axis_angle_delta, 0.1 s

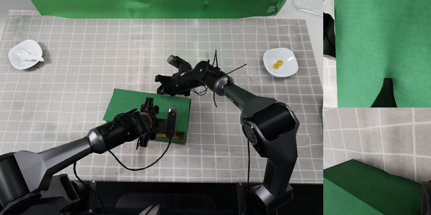R 356 25 52, 8 64 -76, -10 -76 -65, 0. L 223 48 109, 33 -14 -94, -93 12 -34, 51. Camera 2 2 856, 34 2 -94, 2 -100 -2

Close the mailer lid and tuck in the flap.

right position: 0.0 0.0 0.0
left position: -0.3 0.2 -0.3; rotation: 0.99 -0.08 0.07 0.4; gripper: 4.2
